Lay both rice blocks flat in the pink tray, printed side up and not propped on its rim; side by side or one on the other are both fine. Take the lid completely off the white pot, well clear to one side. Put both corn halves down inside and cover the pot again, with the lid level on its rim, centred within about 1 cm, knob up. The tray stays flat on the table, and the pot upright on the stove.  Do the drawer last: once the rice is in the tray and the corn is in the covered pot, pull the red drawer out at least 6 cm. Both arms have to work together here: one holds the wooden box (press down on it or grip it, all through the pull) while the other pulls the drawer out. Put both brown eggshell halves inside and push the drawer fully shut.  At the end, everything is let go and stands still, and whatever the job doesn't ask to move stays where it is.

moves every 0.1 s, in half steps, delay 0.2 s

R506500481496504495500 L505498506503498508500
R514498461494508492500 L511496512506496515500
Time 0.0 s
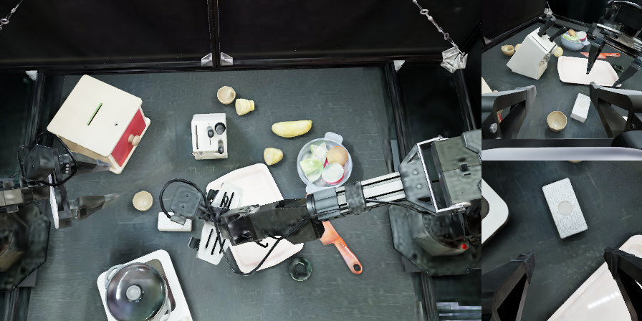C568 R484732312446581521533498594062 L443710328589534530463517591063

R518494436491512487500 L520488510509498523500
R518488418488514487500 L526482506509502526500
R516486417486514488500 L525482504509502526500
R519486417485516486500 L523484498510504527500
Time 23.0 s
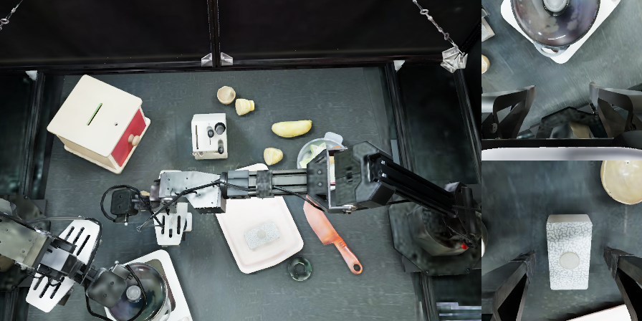C568 R470746317488599499500501600062 L432713286500600503543497590063

hold
hold
hold
R499500498500502500460
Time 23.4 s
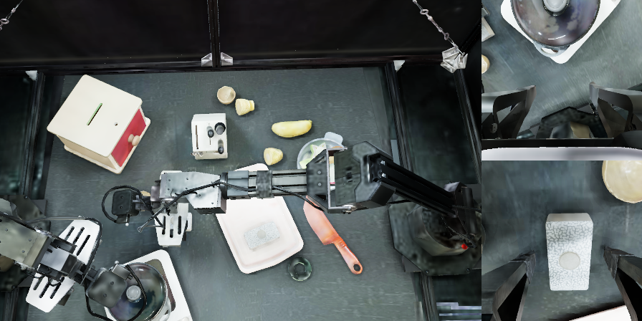C568 R471747317488599499500501600062 L432713286500600503543497590063

R499498498500502500460
R499500498500500500460
R499500498499500498466
R499500498500500500465
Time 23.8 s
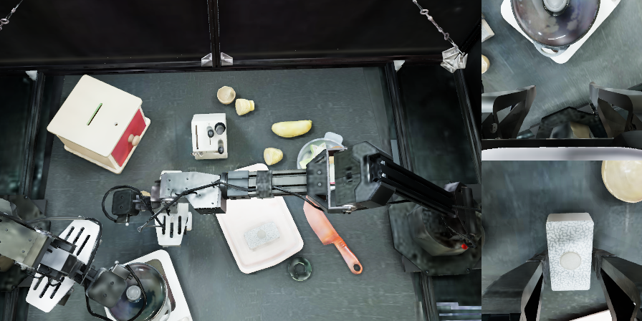C568 R471747317488599499500501600036 L432713286500600503543497590063

R499498498500500500466
R499478498
R502458499
R519424492500496500490
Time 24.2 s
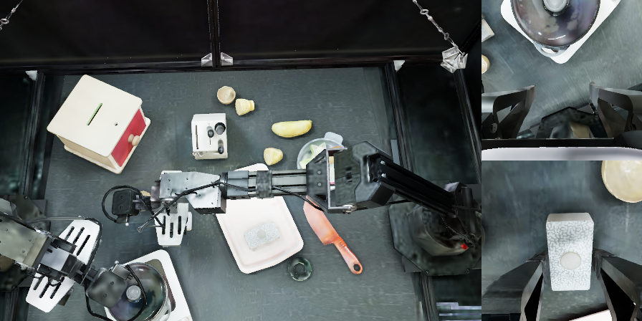C568 R471747317489599499500501600036 L432713286500600503543497590063

R534392485501492504490
R554406479500484507490
R569444473501478504490
R576472465500474503490
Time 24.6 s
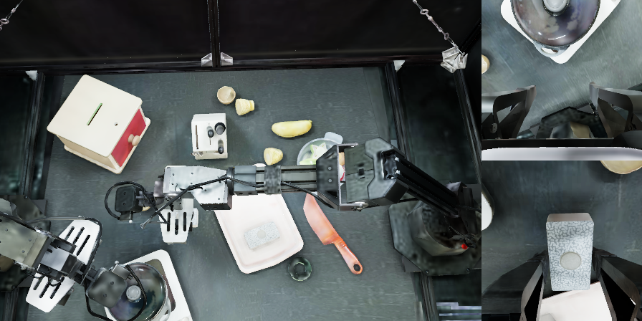C568 R476737317491600499498501600036 L432713286500600503543497590063

R577482474500472503490
R581484489498472504490
R580486502498474504490
R577492518500476503490
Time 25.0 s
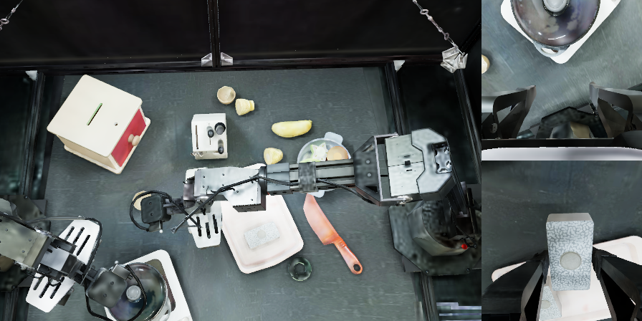C568 R488733314491600498485501599036 L432713286500600503543497590063

R572498535498476501490
R568500543498478501490
R555514539498484501490
R542526531498490501490
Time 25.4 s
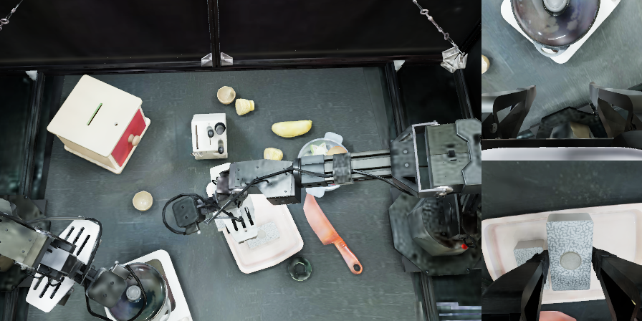C568 R503733318490599496466501594036 L432713286500600503543497590063

R526524519
R515524511
R509526506
R505526504
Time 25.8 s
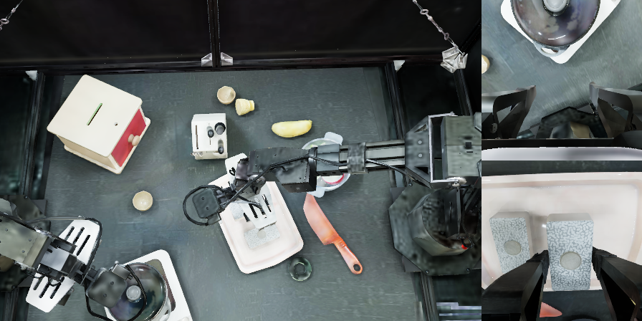C568 R510737324490599495460501592036 L432713286500600503543497590063

R505524504
R505526504
R507526503
R506528501
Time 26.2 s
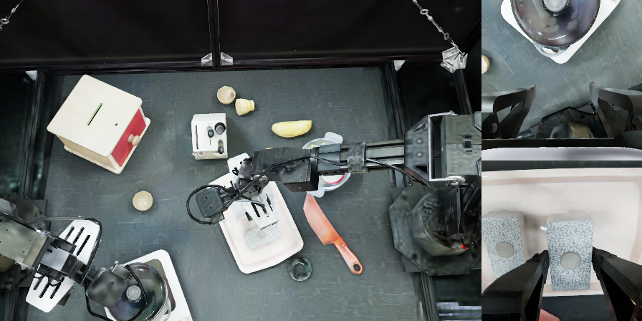C568 R510740325489599495460500592036 L432713286500600503543497590063

R506526501
R506526501
R506524501
R506518498
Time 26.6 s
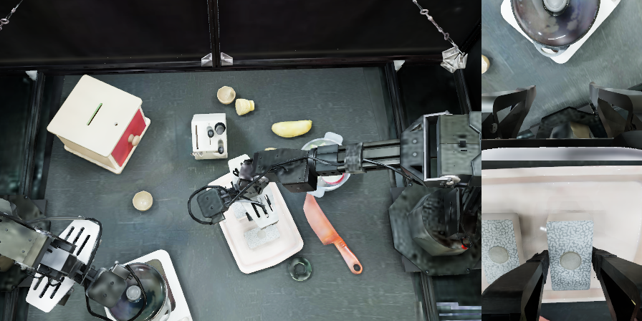C568 R510742325489599495460500592036 L432713286500600503543497590063

R506514498
R503510498
R503508498
R504510499
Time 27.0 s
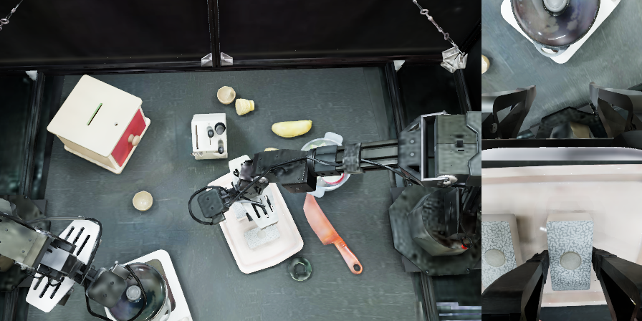C568 R510744326489599495460500592036 L432713286500600503543497590063

R503508498
R503508498
R504510499
R504510499
R504510499
R503508498
R503508498
R503508498
R503508498
R503506498
R503506498
R502504499
R503504498499500498519
R503506498500500497519
R504506499500500497517
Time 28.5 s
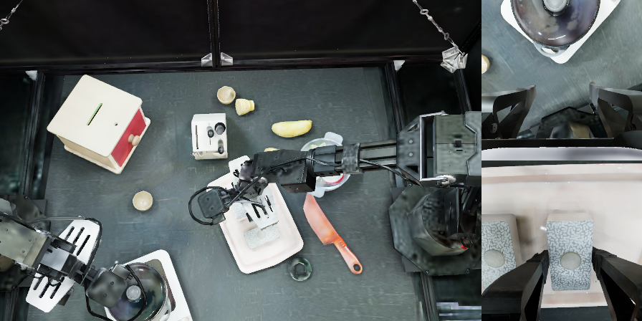C568 R511745326489599495460500592036 L432713286500600503543497590063

R502506499
R502504499
R503504498
R502504499
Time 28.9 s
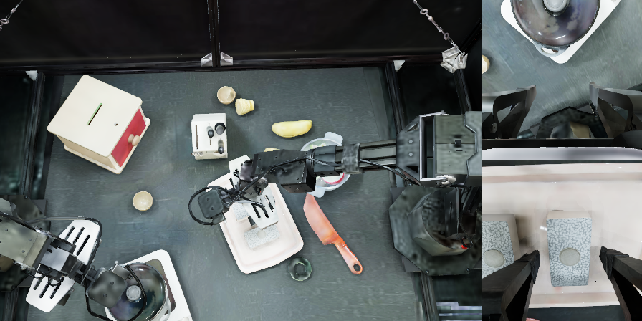C568 R511745326489599495460500592054 L432713286500600503543497590063

R501484494
R499462491
R508438497500500503500
R514420505499500508500
R517418510499500508500
R539444526496502508500 L512500496
